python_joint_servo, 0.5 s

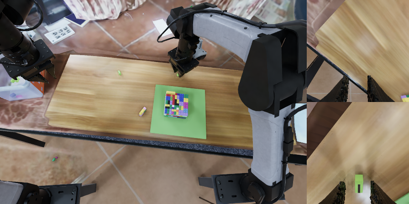R joints 22 134 112 -67 0 78, 420 -141 19, 0 0 -100, -84 -55 0, 29. L joints -7 101 93 -81 0 -46, 322 270 158, 2 0 -100, 61 -79 1, 23. Camera 55 -2 550, 41 -5 -91, -6 -100 3
right.servo_j([0.379, 2.346, 1.953, -1.178, 0.001, 1.364])
right.gripper.move(0.029)
left.servo_j([-0.130, 1.757, 1.627, -1.418, -0.003, -0.797])
left.gripper.move(0.023)

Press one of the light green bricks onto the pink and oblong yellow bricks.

right.servo_j([0.378, 2.346, 1.946, -1.174, -0.003, 1.356])
left.servo_j([-0.141, 1.766, 1.647, -1.461, 0.000, -0.815])
